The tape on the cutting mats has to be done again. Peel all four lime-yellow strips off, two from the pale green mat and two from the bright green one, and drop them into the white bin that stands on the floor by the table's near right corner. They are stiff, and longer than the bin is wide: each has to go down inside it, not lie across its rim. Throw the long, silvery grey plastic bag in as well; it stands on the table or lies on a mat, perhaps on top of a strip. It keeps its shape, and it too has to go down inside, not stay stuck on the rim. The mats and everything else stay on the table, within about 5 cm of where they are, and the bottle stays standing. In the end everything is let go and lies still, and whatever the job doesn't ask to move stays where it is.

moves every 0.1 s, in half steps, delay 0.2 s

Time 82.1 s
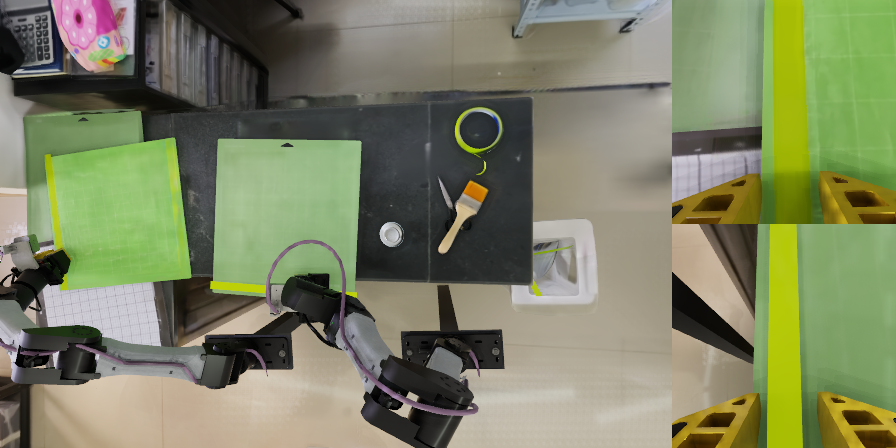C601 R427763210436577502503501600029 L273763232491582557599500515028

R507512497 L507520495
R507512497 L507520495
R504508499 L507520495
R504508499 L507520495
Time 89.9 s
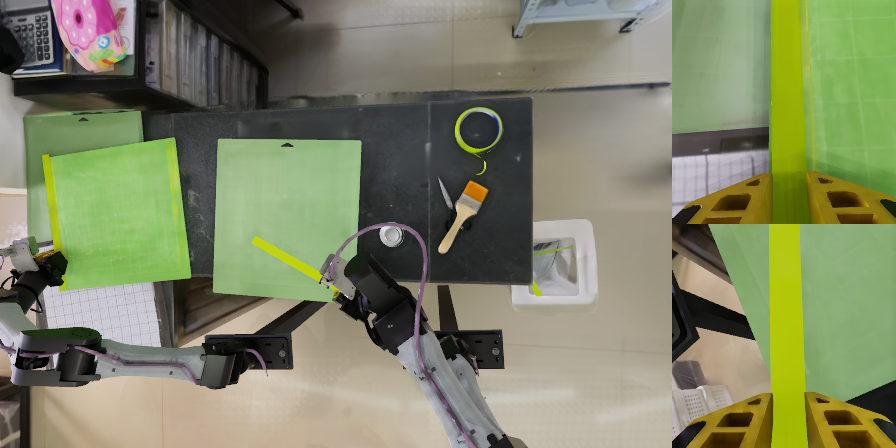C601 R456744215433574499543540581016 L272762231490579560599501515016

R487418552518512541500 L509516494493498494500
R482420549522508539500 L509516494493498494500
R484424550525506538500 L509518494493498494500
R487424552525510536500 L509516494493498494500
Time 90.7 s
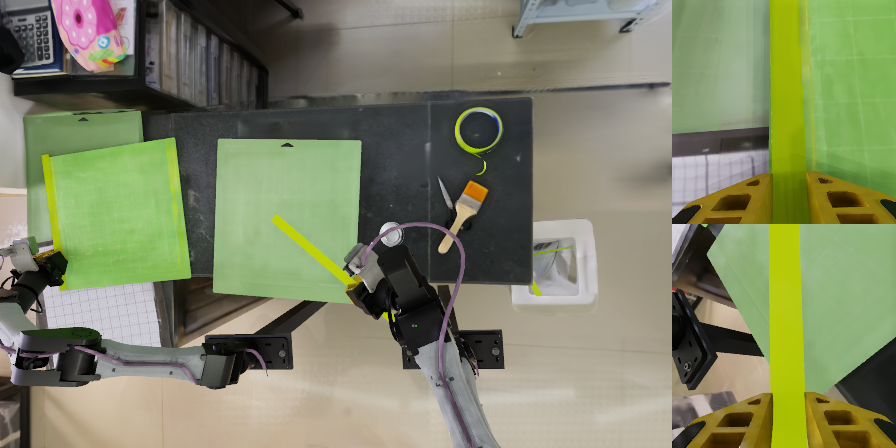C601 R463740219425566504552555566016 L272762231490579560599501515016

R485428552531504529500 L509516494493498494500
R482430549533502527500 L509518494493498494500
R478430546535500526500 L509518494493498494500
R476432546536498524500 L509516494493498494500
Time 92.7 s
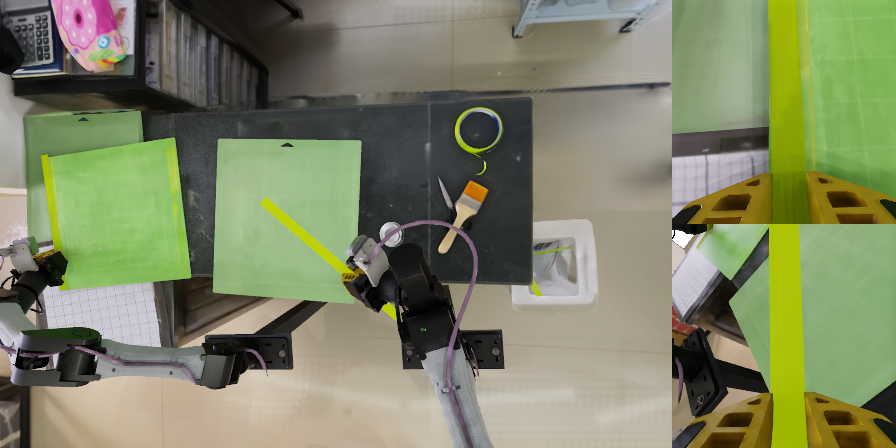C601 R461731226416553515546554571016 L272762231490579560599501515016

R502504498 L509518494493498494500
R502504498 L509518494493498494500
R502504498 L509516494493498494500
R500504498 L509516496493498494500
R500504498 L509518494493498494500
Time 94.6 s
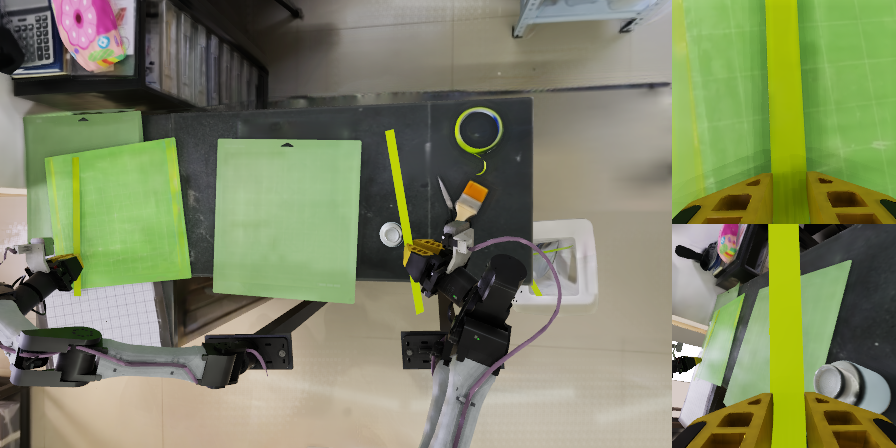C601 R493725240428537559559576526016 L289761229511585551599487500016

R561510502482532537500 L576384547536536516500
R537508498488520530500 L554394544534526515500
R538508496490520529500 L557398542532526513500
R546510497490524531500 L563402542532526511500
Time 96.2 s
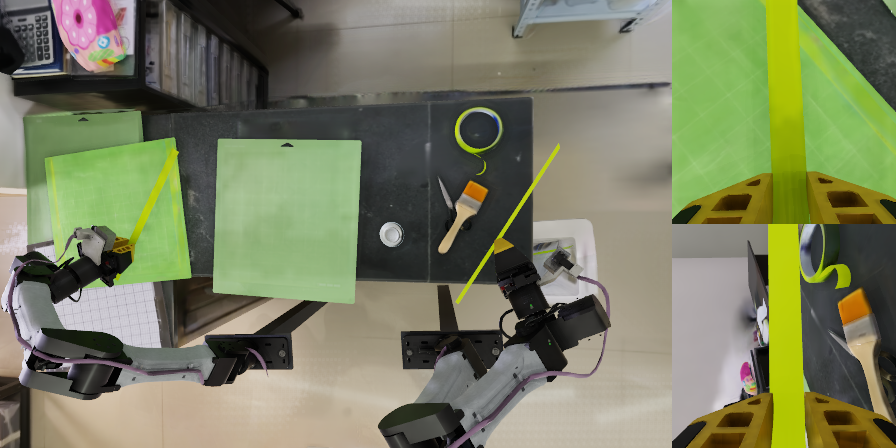C601 R533735241463530588513595473016 L334750238541579545583487446016

R549510492499520522500 L560422537528516502500
R551516488497522526500 L569422539529520500500
R556518485496524528500 L573420542529520500500
R548514487497520522500 L560422537529516500500
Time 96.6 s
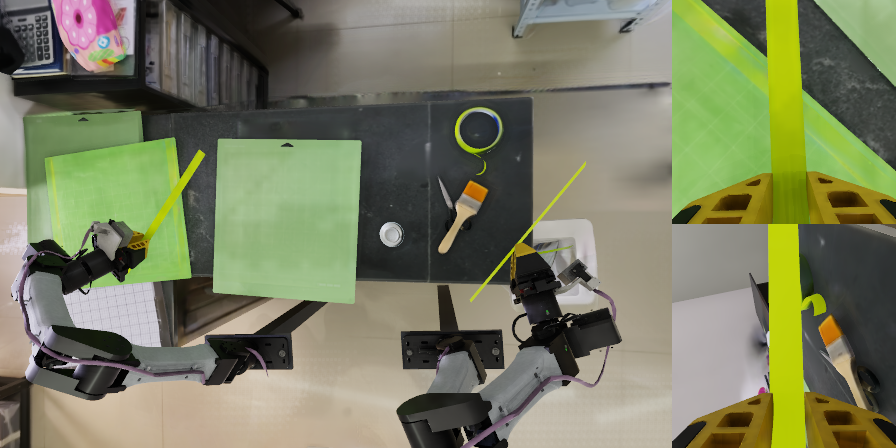C601 R542738239472531591498594467016 L344748240547578541576488436016

R550524484497520526500 L569422541529518500500
R553530482496522528500 L573422540529520498500
R544526485497518524500 L558426535527516497500
R545532481494520527500 L566426538527518497500
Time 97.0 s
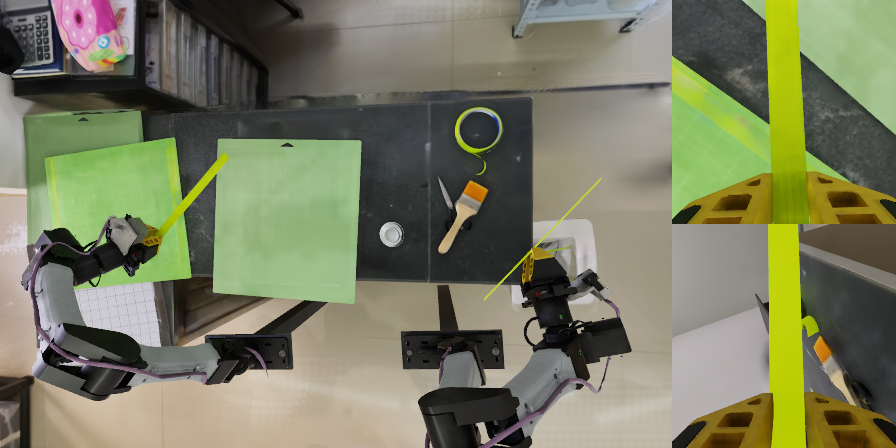C601 R550742237479531593482592465016 L354747243551578536567490427016

R549538480494522529500 L572426537527520496500
R543534482495520525500 L562426533527516496500
R541546478492520529500 L570424535529518496500
R541550478492520531500 L575424534529518496500
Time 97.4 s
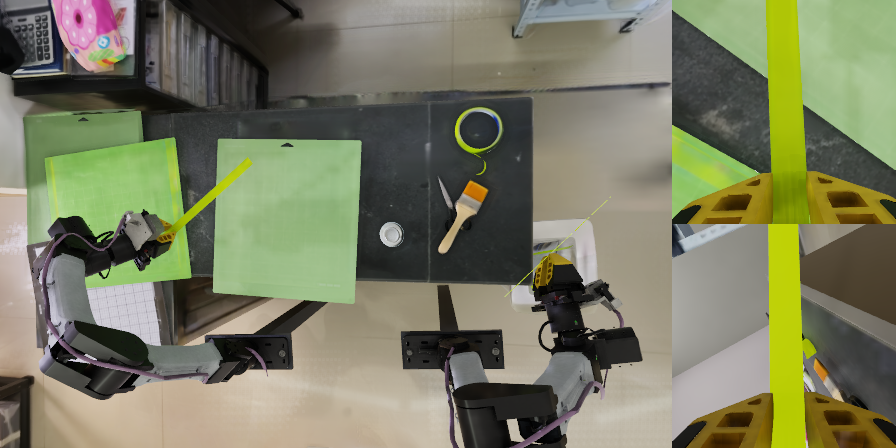C601 R558748234486532594464587465016 L363746246555577531557491418016

R537546481492518527500 L563428530527514496500
R535556481490520531500 L568426535528518494500
R536560483489520532500 L570428535530518494500
R534556485492516531500 L563430532528516494500
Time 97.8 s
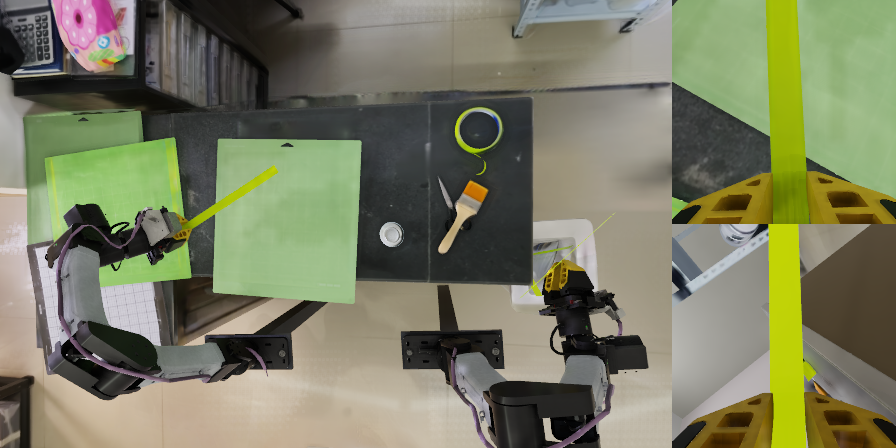C601 R565755230491535593449579466016 L373744248559577525546494412016

R532564482489518532500 L569428531528516492500
R530568484489518534500 L571426531530518492500
R523564486489516532500 L564428528528514492500
R521574486489516534500 L570428529530518492500
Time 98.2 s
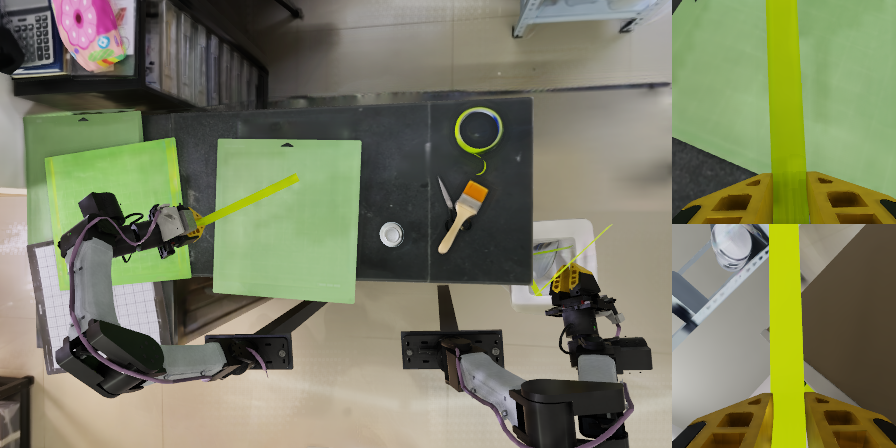C601 R571764228494538592435569467016 L382743250561577520536496407016

R521578488487518534500 L572428527531518490500
R517576487487516532500 L568430526531516490500
R513580488486518536500 L572428525531516488500
R513584488486518536500 L572428525531518488500
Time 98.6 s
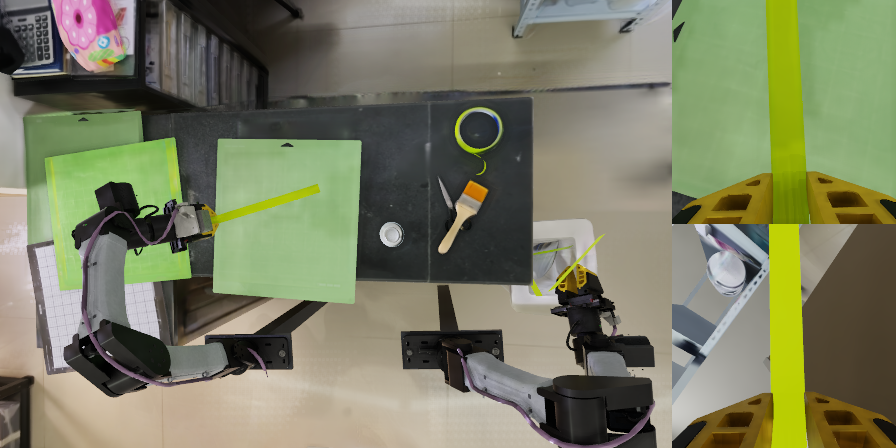C601 R576775227495543590423556469016 L391742251562577514524498403016

R510580490487518534500 L568428526529516488500
R508586489484520536500 L572428525530518486500
R506588489484520538500 L577426524531518486500
R504582489485520534500 L570424525532516484500
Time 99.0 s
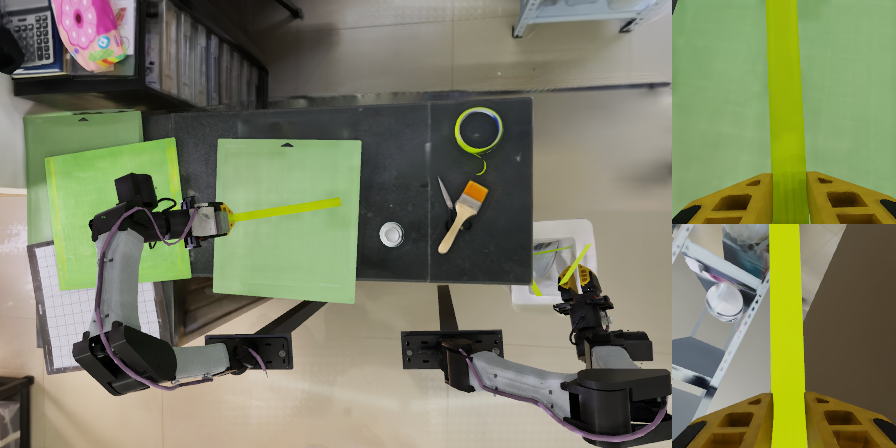C601 R579787225495548587414542472016 L400741252563577509512501401016

R501586486484522536500 L574422526532518484500
R497588483484524538500 L577420524532518482500
R499582485485522534500 L570422525532516482500
R497586483485524534500 L570418527533516480500
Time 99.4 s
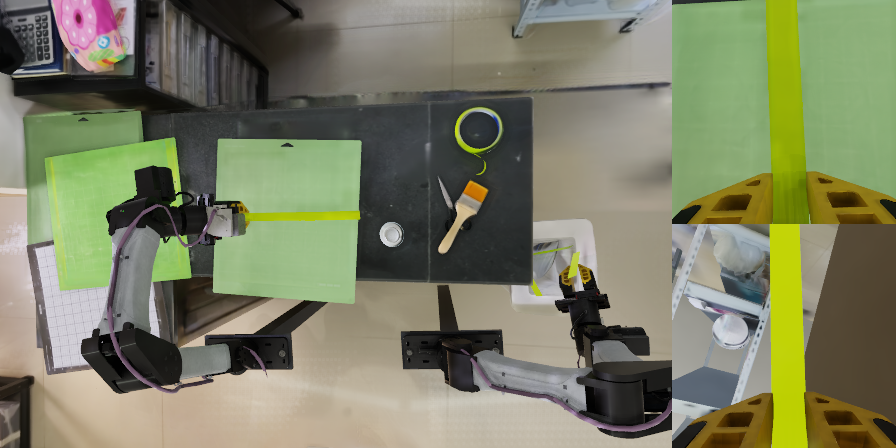C601 R582800224496554584406528478016 L409740252564577504500505400016

R494586480485526534500 L566418526533514480500
R494584480485526534500 L562416527533512480500
R488578481488522528500 L556416526531510480500
R485568485491516523500 L545416528529506479500
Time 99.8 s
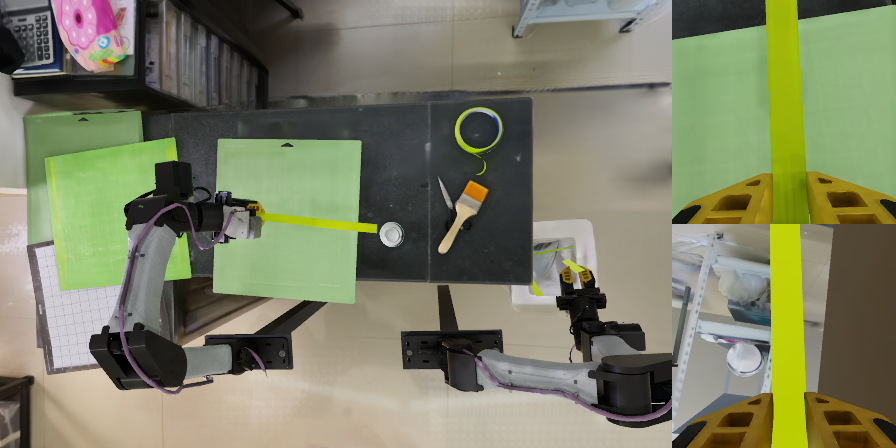C601 R585812222498560580402514488016 L418740252565576500490508401016

R484558488492512519500 L539416527529504479500
R480550490494510517500 L535418526527502479500
R477542491495508515500 L534418523525502479500
R475538493497506514500 L532418523525502479500
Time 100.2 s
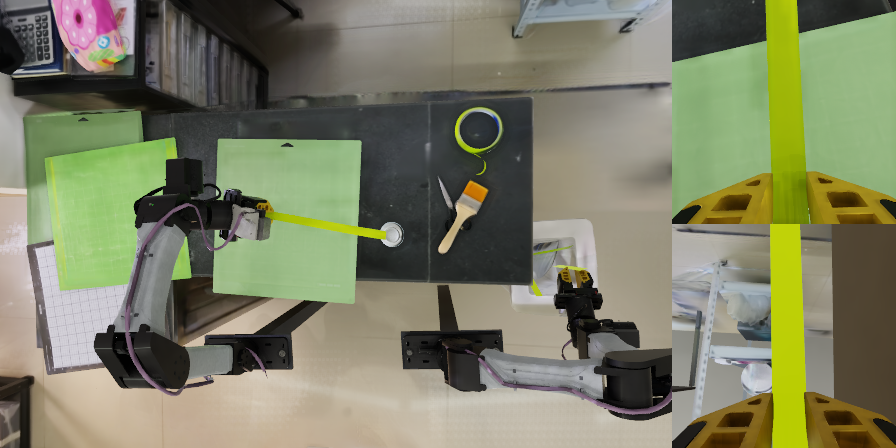C601 R586821221500563578400507495016 L422739253565576499485512402016

R475534493497504514500 L530418523525502479500
R475532493497504514500 L530420521523502478500
R473532492497504514500 L530420521523502478500
R471532492497504514500 L530420521523502478500
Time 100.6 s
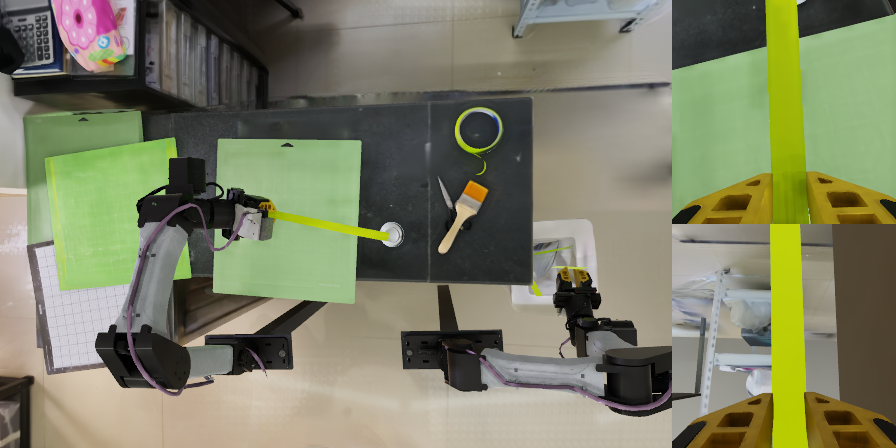C601 R587825220501564577400505497016 L423739253565576499483513402016

R469528493497504514500 L528420520523502480500
R469522493497504514500 L527422520523500480500
R470516496498502512500 L525422519523500480500
R470514496500502512500 L525424519521500480500
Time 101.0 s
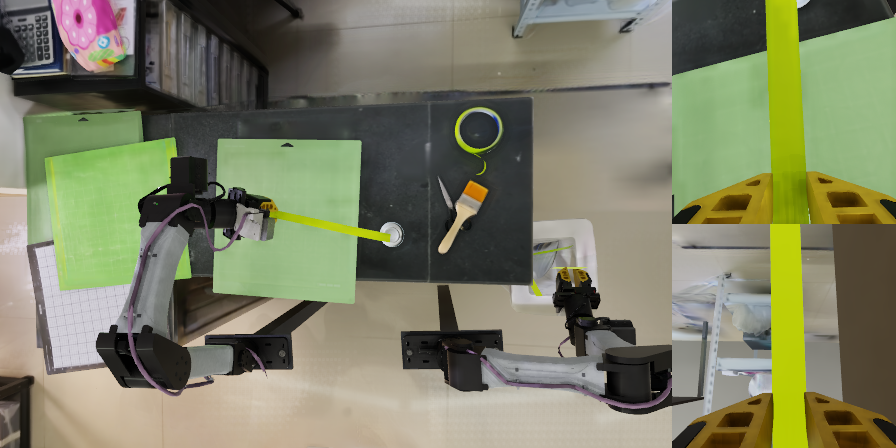C601 R587828220501565576400504498016 L424738254566575499482514403016

R468514495500502512500 L523424517521500480500
R468514495500502512500 L521430515518500481500
R470512496500500510500 L519448506512500484500
R476508497500500508500 L514472501505500487500
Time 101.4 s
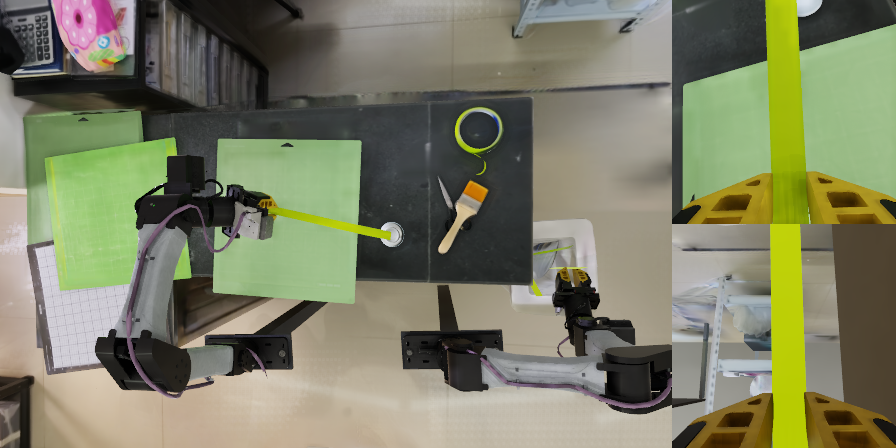C601 R587828220501565576400503499016 L425734256567574503482520404016

R484504499 L509492498498500491500
R492500500 L505500497
R496500501 L503504496
L500506498
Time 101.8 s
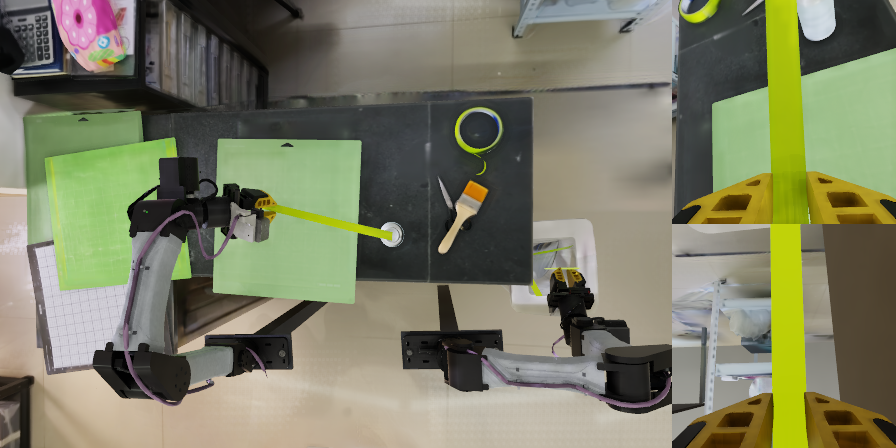C601 R584830219499565576400499500016 L427728256572569506484526405016

L498506500
L498506500
L498506500
L498506500
L498506500
L498506500
L498506500
R500518500506500499500 L498506500
R500538500515500499500 L498506500
R500556498521500498500 L498506500
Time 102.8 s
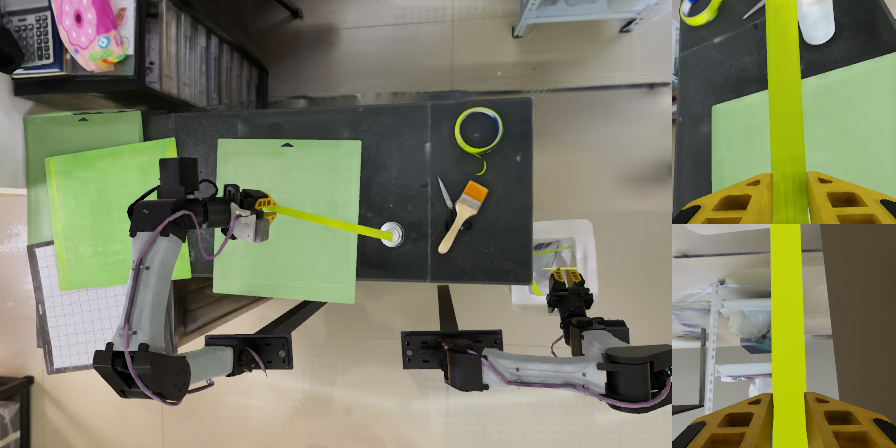C601 R583830219499565576400498500016 L427728256572569506484525405016

R502556498525500497500 L498506500
R505528503519498496526 L498504500
R509504506513498495526
R511486508509496494516
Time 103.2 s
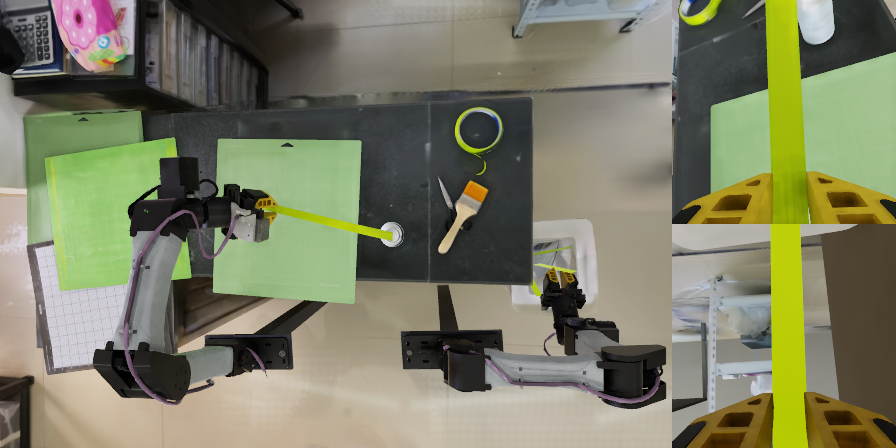C601 R582840218499559581400496501021 L427728256572569506484525405016

R513486507508498493500
R513488505505498495500
R511490504505498495500
R507468506505488485500
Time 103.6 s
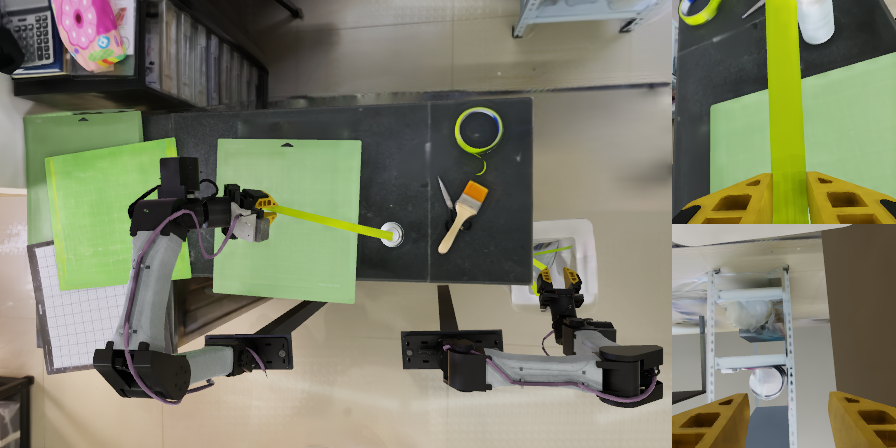C601 R582841218498556583400497500041 L427728256572569506484525404016

R503446507507478475500
R496424509509470467500
R504408511511464457500
R503406513510462453500
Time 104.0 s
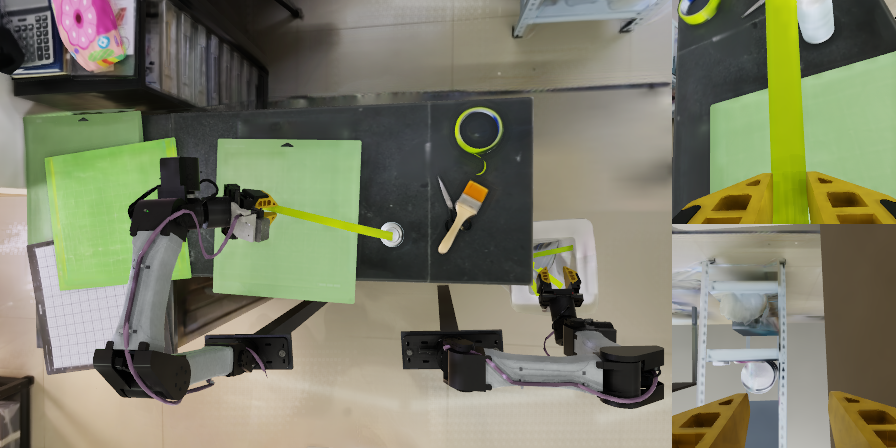C601 R580838219496554584400502494041 L427728256572569506484525404016

R500408512510460451500
R491410514510460453500
R484412517512460453500
R482412517511460455500
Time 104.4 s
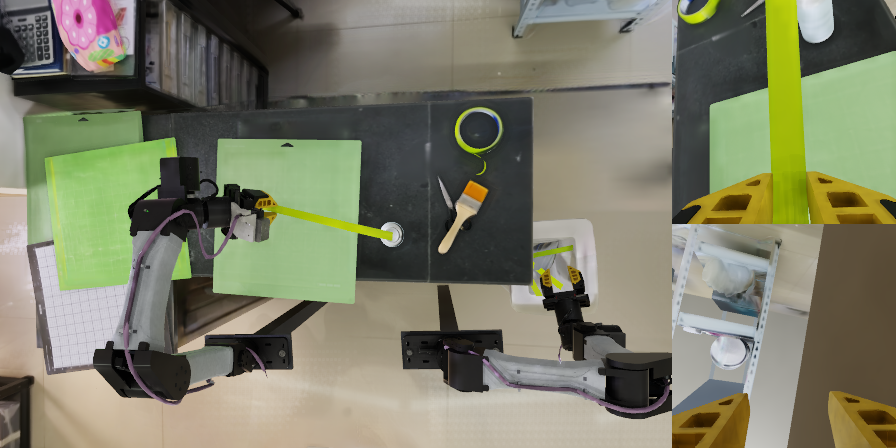C601 R580825220492551586405523478041 L427729256572569506484525404016

R482410517512460453500
R485410515512460453500
R483410515512460451500
R488436510509472465500
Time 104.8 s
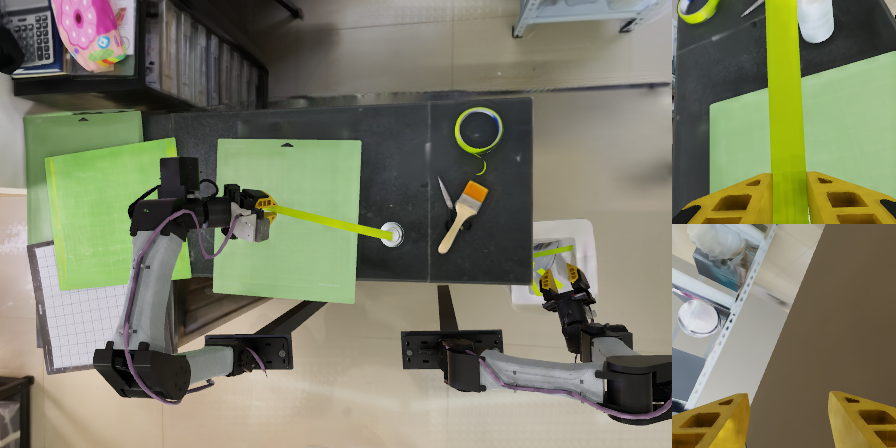C601 R577813222487549586418543463041 L427729256572569506484525404016

R492460507506482479500
R495482503504490491500
R497488504501494494500
R501488504
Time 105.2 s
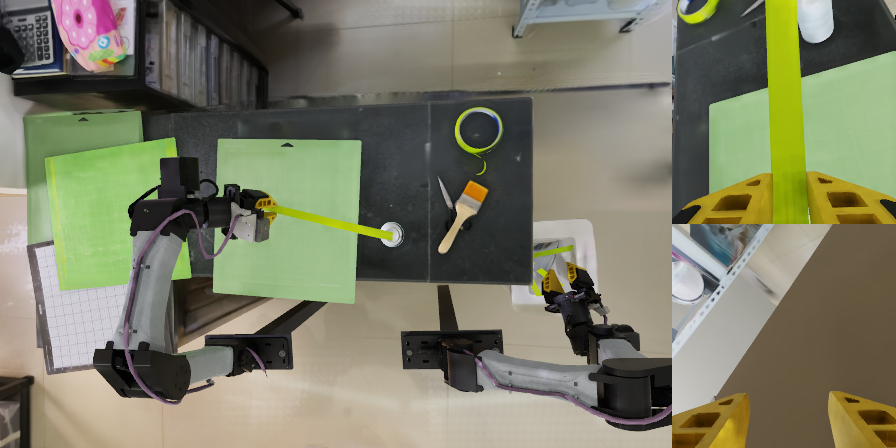C601 R575804223483548586431557455041 L427729256572569506484525404016

R504490503
R504490503
R504490501
R504494501
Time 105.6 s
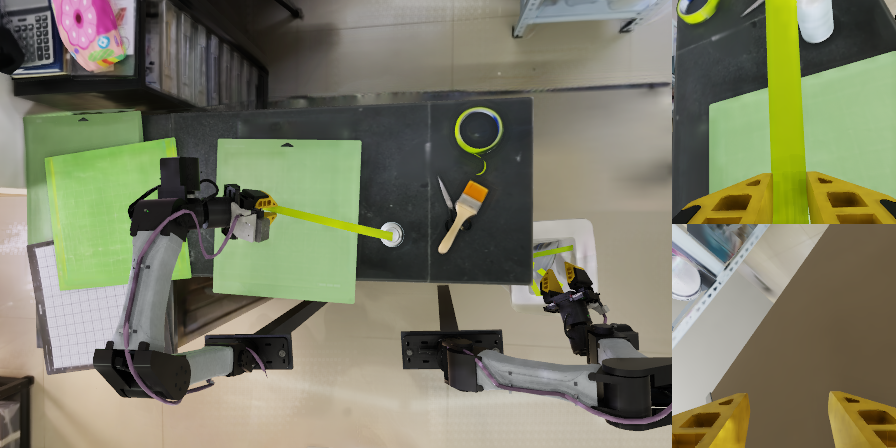C601 R575804224482548586433558454041 L427729256572569506484525404016

hold
hold
hold
hold
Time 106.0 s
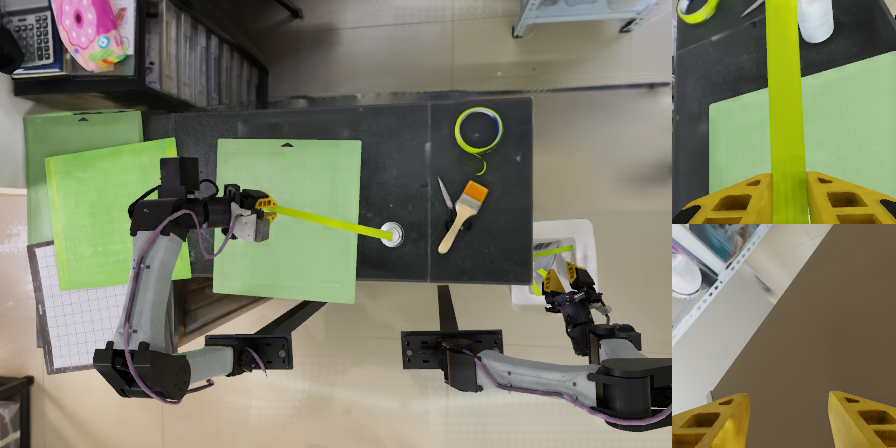C601 R575803224482548586434559454041 L427729256572569506484525404016

R493476503504490489500
R487452505507480477500
R484430509509472465500
R486420509513468458500
R482420507513466456505
R478424506513466458505
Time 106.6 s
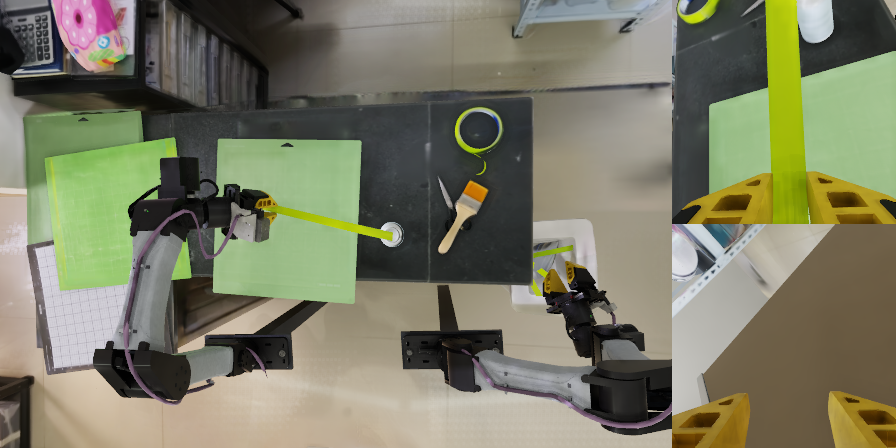C601 R574795225480547586445567450041 L427729256572569506484525404016

R473424504514466460500
R474424507515466458500
R472426506515466458500
R472424508515464458500
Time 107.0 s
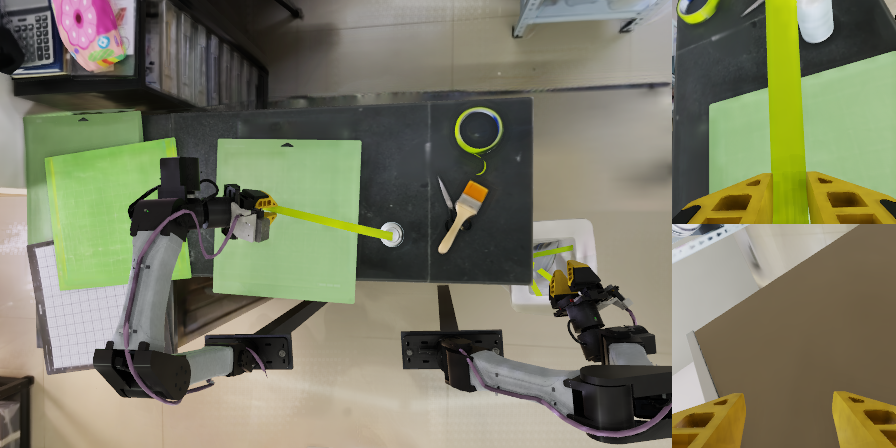C601 R572782226477547585471580448045 L427729256572569506484525404016

R469426510512464460500
R469428510512464460500
R465432511512464462500
R463434513512462462500
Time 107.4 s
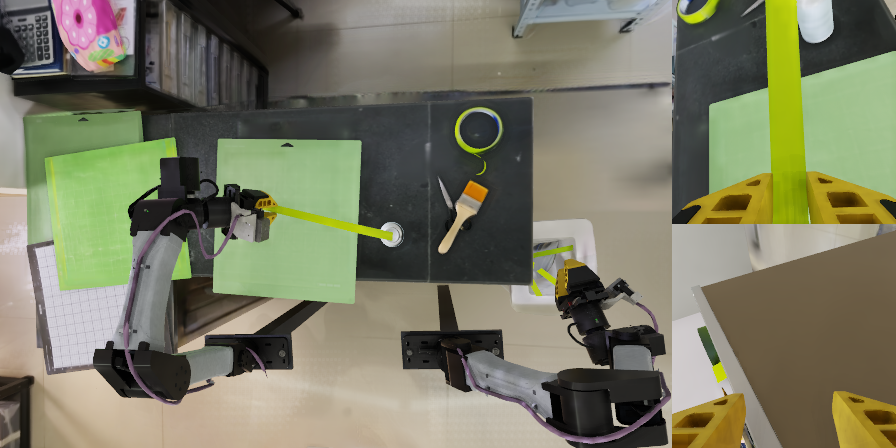C601 R570770228473547584499587451045 L427729256572569506484525404016

R458438514510462463500
R456440513510460463500
R456444515508460463505
R454448515508460463505
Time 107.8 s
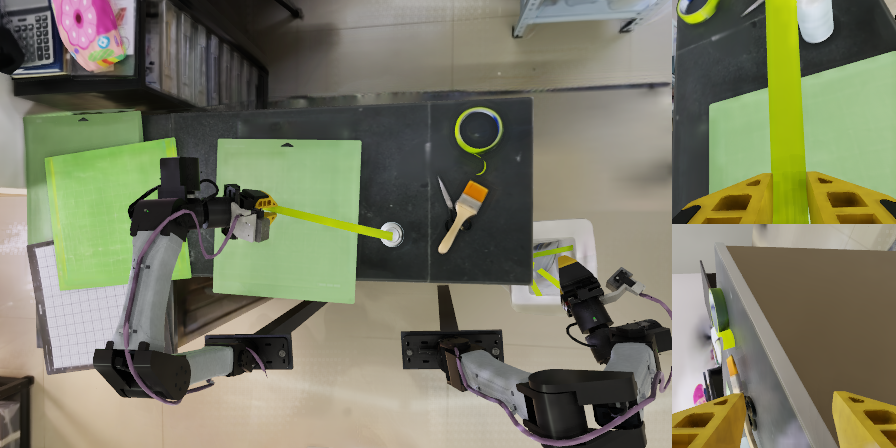C601 R565758231467547582526588461045 L427729256572569506484525404016

R454452517507458465500
R454454517507458465500
R453458519507458465500
R455456519507458465500
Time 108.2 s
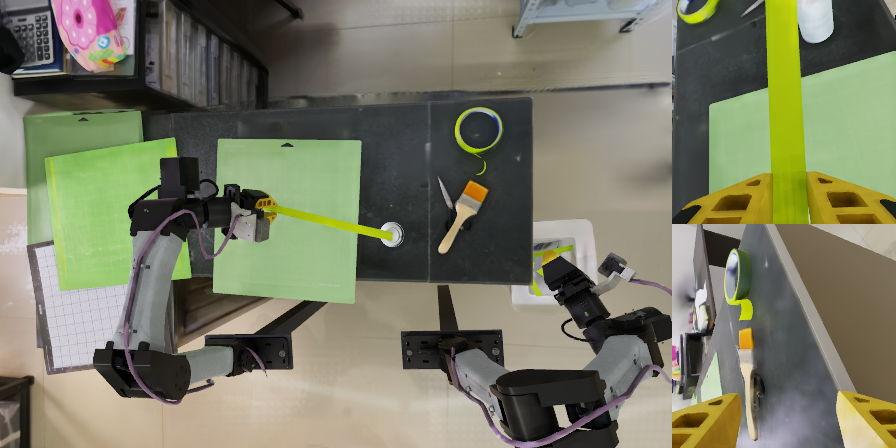C601 R557749235460549578550583474050 L427729256572569506484525404016

R455456521508458463500
R455458521507458465500
R451462518507458465500
R451464518509458467500
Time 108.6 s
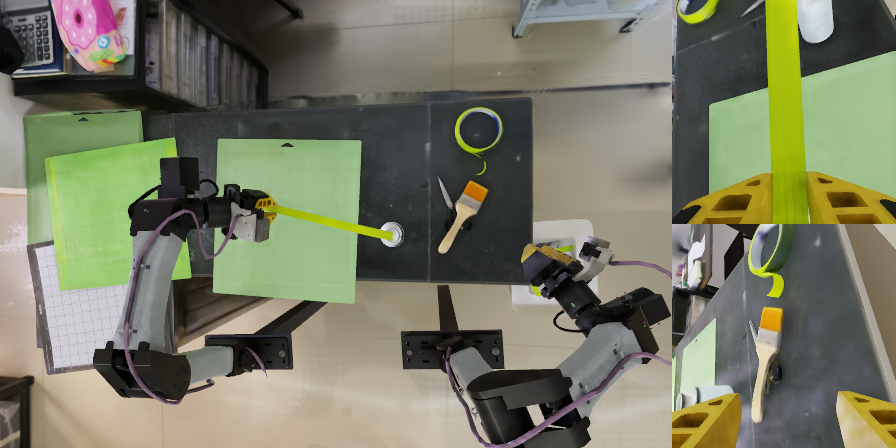C601 R548741239452552571567574492050 L427729256572569506484525404016

R452466516509458467500
R452466516509456467500
R450466514511456468505
R449466512511458468505
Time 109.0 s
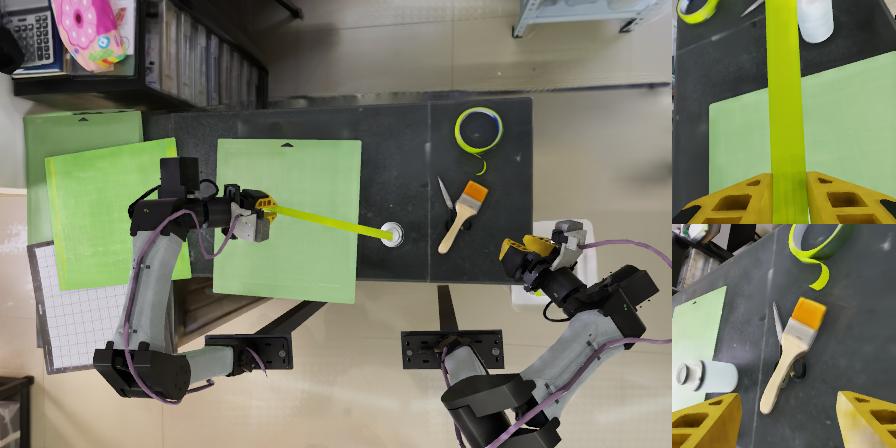C601 R538735243445556562577562514050 L427729256572569506484525404016

R447466509513458468500
R449466510513458468500
R449466508515458468500
R450468506515458468500
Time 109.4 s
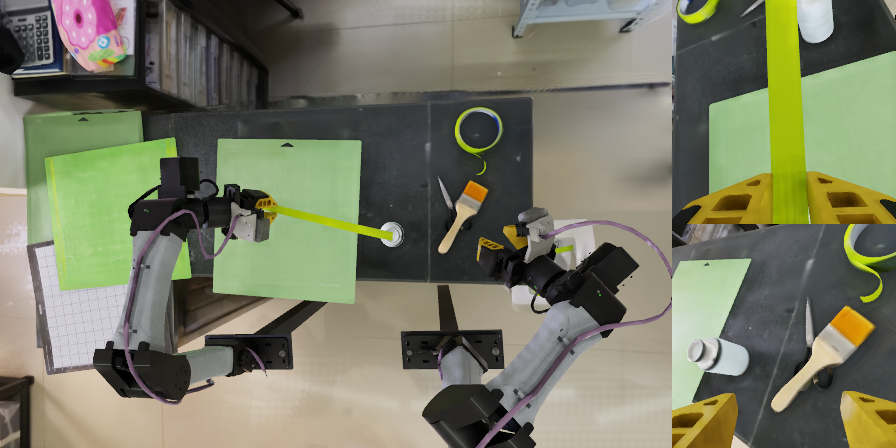C601 R527729245439560552579548537054 L427729256572569506484525404016

R448466503517460469500
R451466502517460469500
R451464502519460469500
R453464500519460469500
